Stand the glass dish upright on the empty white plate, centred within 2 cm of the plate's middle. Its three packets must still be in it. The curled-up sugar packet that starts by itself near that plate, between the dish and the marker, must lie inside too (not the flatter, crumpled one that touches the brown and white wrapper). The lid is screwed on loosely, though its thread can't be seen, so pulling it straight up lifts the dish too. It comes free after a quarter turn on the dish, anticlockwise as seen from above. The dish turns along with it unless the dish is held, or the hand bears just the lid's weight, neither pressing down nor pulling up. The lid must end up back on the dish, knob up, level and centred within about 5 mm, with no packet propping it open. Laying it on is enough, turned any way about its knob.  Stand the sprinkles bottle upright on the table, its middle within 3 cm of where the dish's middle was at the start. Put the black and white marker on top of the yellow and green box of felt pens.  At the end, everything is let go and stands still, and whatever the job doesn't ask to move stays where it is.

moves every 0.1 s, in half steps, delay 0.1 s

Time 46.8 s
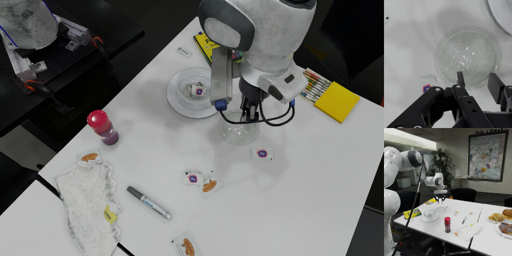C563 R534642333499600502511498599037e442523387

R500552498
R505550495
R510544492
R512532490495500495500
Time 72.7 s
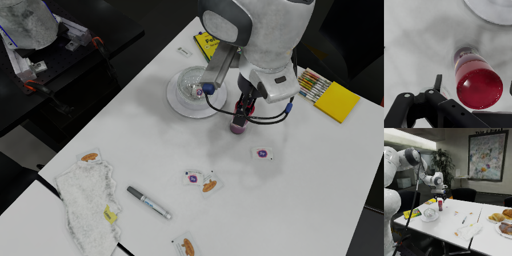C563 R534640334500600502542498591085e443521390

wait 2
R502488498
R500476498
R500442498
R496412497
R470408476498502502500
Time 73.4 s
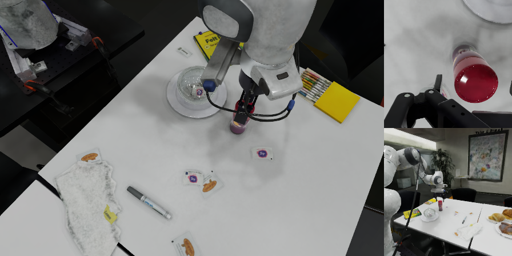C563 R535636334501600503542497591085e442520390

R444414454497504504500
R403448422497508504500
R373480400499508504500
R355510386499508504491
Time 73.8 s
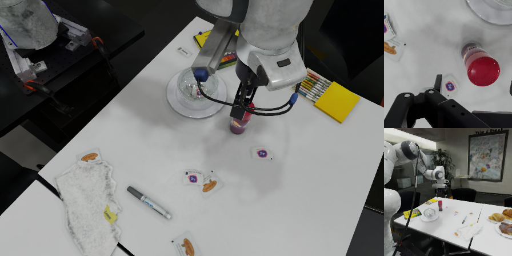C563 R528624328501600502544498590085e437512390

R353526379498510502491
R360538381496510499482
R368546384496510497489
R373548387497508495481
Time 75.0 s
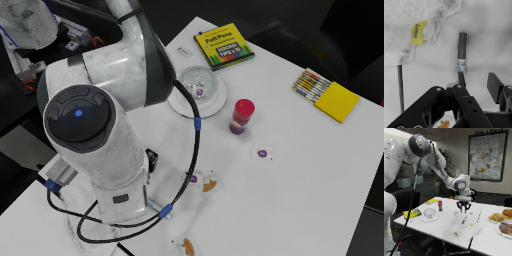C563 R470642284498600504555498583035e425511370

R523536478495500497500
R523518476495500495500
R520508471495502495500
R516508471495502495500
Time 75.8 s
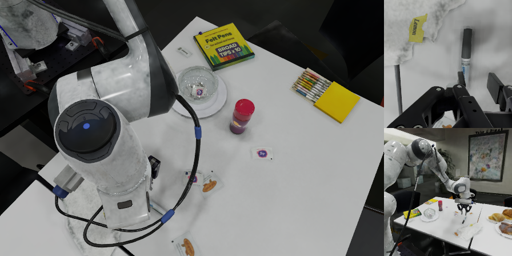C563 R471647282500600502556499583035e427515368

R503506496
hold
R502496502
R502494502
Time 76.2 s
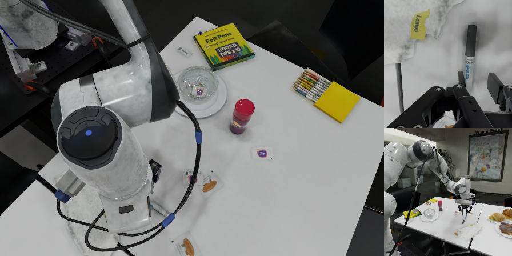C563 R472649280500600501556499583035e427516367

R499496504
R497496504
R497496504
R497496504
R497496504
R497496504
R500508502
R500520500
R502538498
R503550496
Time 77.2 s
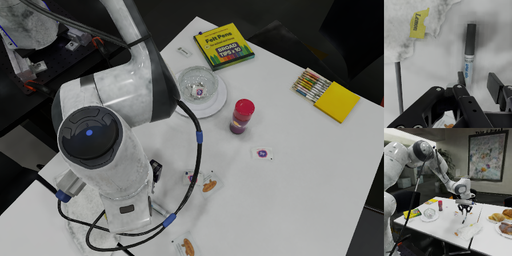C563 R472649280500600502556498583035e427517367

R504554493
R504544489
R507538487
R507532487
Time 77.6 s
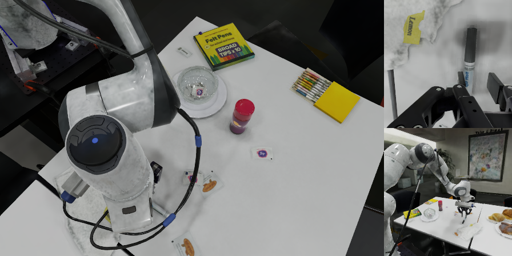C563 R472654281500600502556498583035e428519365

R509530487
R507532487
R507526487
R506528489
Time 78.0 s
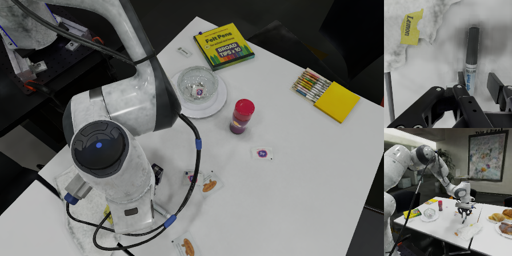C563 R472657281500600502556498583035e429521365

R506528489
R506526489
R506520489
R506516489
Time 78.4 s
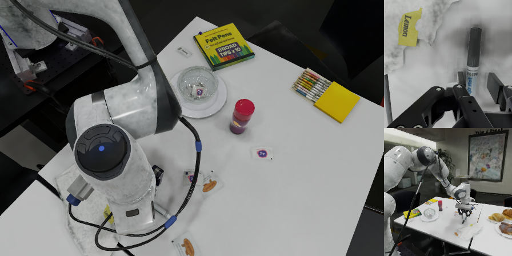C563 R472659281500600502556498583035e429523364

R506512489
R506512491
R506512491
R504512493
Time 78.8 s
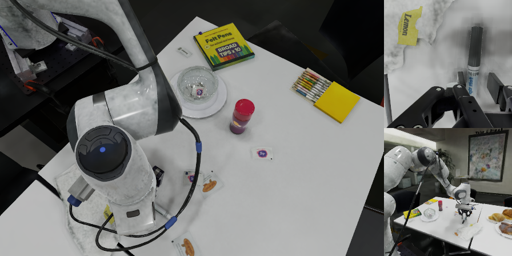C563 R472660281500600502556498583035e429523364

R503510495
R503504496
R502500498
hold
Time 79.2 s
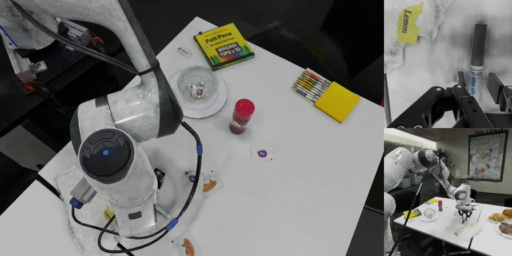C563 R472662280500600502556499583035e430525363

hold
hold
hold
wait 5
R498498502500500500464
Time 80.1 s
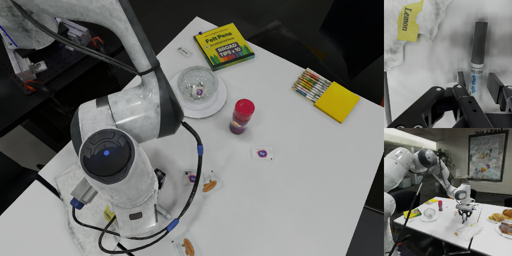C563 R473661279500600501555499583035e430525363

R498498502500500500464
R498498502500500500468
R498498502500500500478
R498498502500500500486
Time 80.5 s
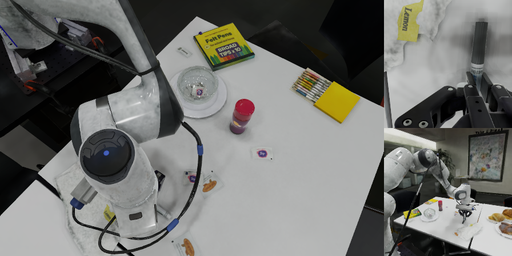C563 R473661279500600501555499583014e430525363

R498498502500500500486
R498498502500500500486
hold
hold
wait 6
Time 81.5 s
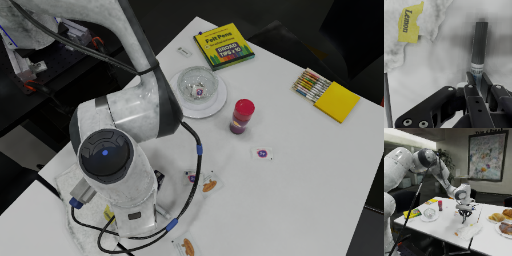C563 R472661280500600502556499583014e430524363

hold
R500486500
R502470500
R505440515
R510412531
R522398574
R533392612503500507490
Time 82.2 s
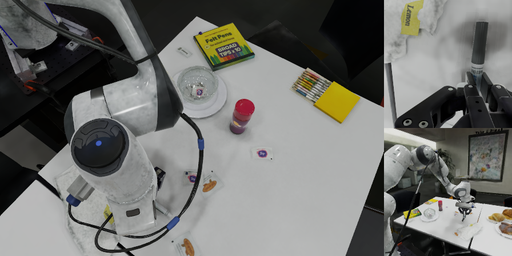C563 R475654280503600500555498583014e428520366

R541394645504500509490
R542396661502502509490
R539400663502502509490
R532402659502504509490
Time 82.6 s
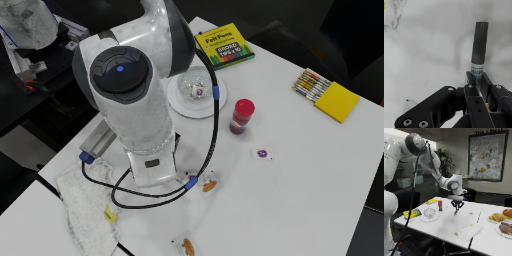C563 R484639298503600501554498584014e426507378

R530414657502504509490
R531424655501504506490
R534442658501504506490
R538458660500504508490
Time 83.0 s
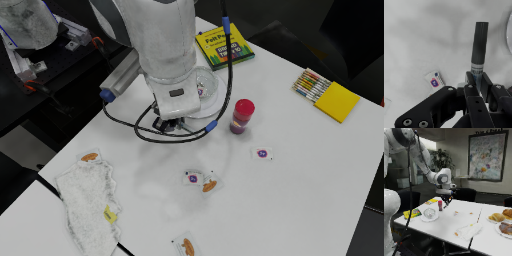C563 R493627322503600502554497584014e421497391

R542474661500504508490
R546486660498504508490
R548494660498504508490
R551496657496504507490
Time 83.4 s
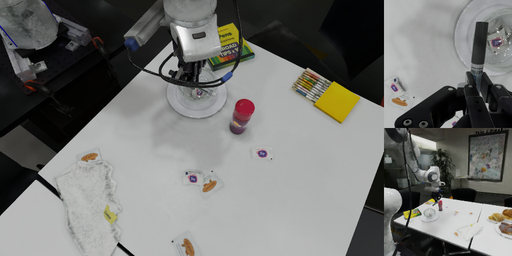C563 R502623347502600503554496584014e417492399

R555496656497506505490
R558496652495506505490
R560496650495506505490
R564496649495504505490
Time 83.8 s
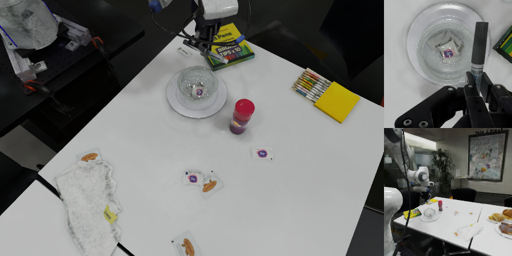C563 R510623374501600504554496584014e418492406

R569502644495504503490
R573510639493504505490
R566548619493504507490
R563582602493504507490
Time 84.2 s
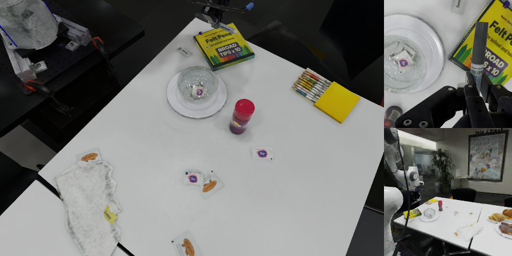C563 R519622398503600505554494584014e419493413

R554622576493504507490
R554650558493506505490
R546652534493506503490
R541644518495506503490
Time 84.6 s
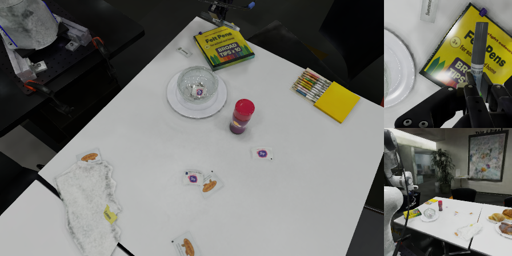C563 R523636412500600503553497585014e428500418

R535616507496506501490
R532588502498506500490
R531558500
R527538499
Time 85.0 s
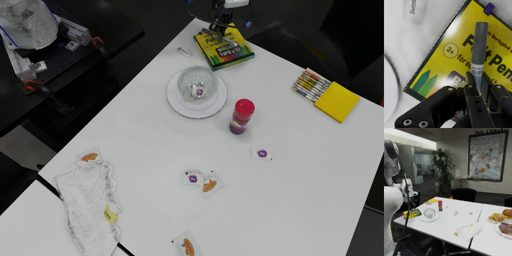C563 R524652414500600502554499584014e437509421

R525524499
R523516498
R521514498
R518514500
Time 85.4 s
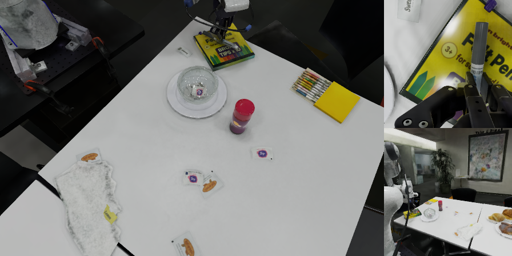C563 R525654414500600502554499584014e438511421

R518516500
R516516499
R512512500
R506508499
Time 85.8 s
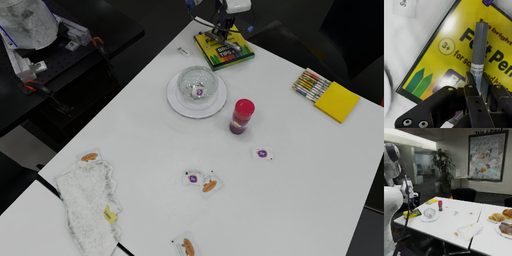C563 R527656414500600502555498584014e439512421

hold
hold
R496494501
R496494501
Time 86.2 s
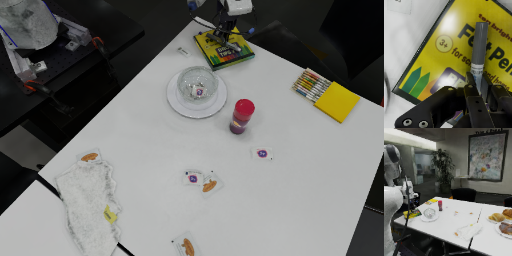C563 R528657414501600502555498583014e440514421

R494494501
R494496501
R494496501
R494496501
R494496501
R494494501
R496494501
R496496499
R496496499
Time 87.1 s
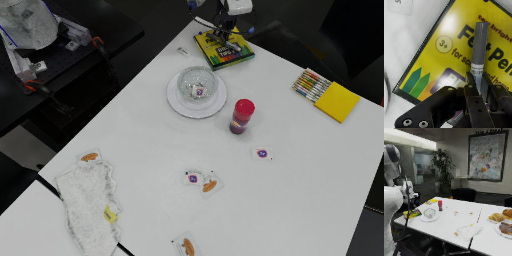C563 R528657414500600502556498583014e440514421

R496498499
R496500499
R496500499
hold
hold
